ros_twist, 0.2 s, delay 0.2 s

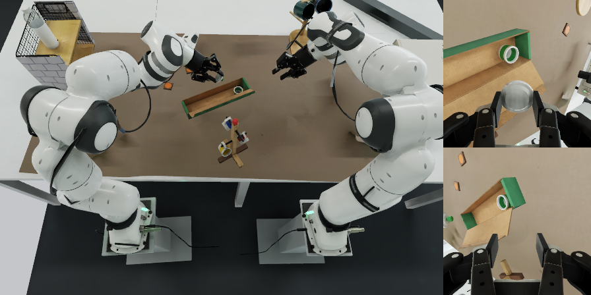R 538 -210 164, -4 64 -76, -6 -76 -64, 50. L 518 45 169, 3 -67 -74, 24 -72 66, 40. Camera -203 21 1079, 40 0 -92, 1 -100 0

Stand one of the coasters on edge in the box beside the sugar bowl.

right_twist: {linear: {x: 0.065, y: -0.090, z: -0.040}, angular: {x: -0.44, y: 0.01, z: -0.07}}
right_gripper: {position: 0.055}
left_twist: {linear: {x: 0.015, y: -0.059, z: -0.041}, angular: {x: 0.45, y: 0.07, z: 0.09}}
left_gripper: {position: 0.000}
